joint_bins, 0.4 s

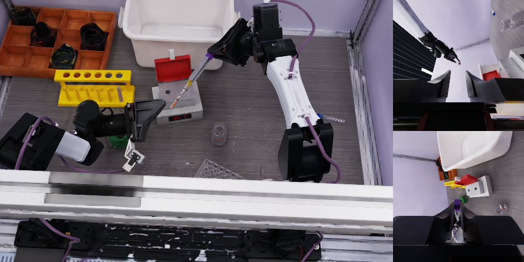R joints 12 100 98 -38 -26 49, 430 -105 288, 58 59 -56, -12 -62 -78, 14. L joints -25 96 27 76 57 107, 293 31 222, 13 -99 8, 40 -2 -92, 39. Camera -391 -88 1284, 50 2 -87, 5 -100 0

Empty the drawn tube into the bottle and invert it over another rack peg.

128 128 127 128 128 128 35 128 128 128 128 128 128 120
